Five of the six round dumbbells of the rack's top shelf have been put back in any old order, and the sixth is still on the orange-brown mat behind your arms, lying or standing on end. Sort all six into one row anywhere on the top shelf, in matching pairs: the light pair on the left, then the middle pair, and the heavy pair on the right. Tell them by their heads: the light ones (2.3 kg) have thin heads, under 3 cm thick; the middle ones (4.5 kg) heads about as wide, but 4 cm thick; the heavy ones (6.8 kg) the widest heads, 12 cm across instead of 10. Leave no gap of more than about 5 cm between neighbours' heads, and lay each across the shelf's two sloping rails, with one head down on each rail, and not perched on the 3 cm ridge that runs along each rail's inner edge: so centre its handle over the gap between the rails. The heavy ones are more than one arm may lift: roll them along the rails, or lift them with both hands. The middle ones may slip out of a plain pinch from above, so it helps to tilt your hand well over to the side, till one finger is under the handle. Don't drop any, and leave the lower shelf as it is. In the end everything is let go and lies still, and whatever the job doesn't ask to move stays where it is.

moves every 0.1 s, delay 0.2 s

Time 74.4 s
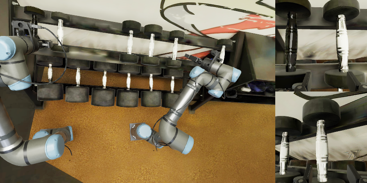C568 R628702381437550560574563525058 L417696362508576564600491497058

R494502505 L463493448501497505500
L470495457501497505500
L478497467501498504500
L490499483
L496499493
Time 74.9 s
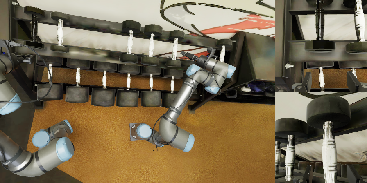C568 R625703383434547558570566527058 L403693340500576565600499501058

hold
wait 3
R495505506
R489510512
R484514517
R482514517
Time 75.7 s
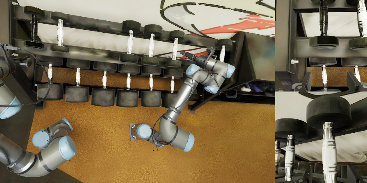C568 R623705386434547558570566527058 L402693339499576565600500501058

R484512515
R487510512
R489508510500500500492
R488508510500500500492
R489507509500500500481
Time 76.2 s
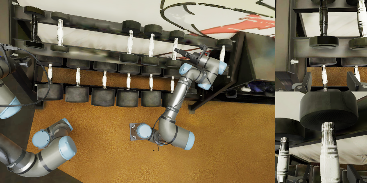C568 R616711393434547558570566527054 L402693339499576565600500501058

R490506508500501500488
R494504504500501500482
R497502501500500500493
R500499499500500500479
R500499499500500501486
